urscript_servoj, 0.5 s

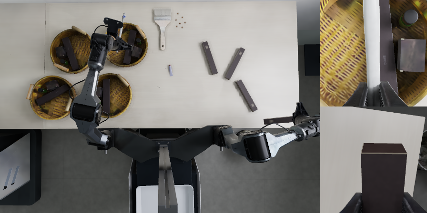R joints -77 83 -59 1 49 5, 74 -625 171, 11 -35 -93, -99 -13 -7, 27. L joints -12 113 -100 -1 65 5, 450 195 195, 31 -8 -95, -30 -95 -2, 9. Camera 110 2 1146, 4 1 -100, -3 -100 -1
servoj([-1.3424, 1.4566, -1.0259, 0.0135, 0.8593, 0.0928]) # right
rq_move(186) # right
servoj([-0.2030, 1.9703, -1.7437, -0.0238, 1.1373, 0.0946]) # left
rq_move(232) # left

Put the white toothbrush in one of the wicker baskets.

servoj([-1.4278, 1.5212, -1.1138, 0.0009, 0.8417, 0.0282]) # right
rq_move(195) # right
servoj([-0.1651, 1.9664, -1.7752, -0.0147, 1.1575, 0.0645]) # left
rq_move(255) # left
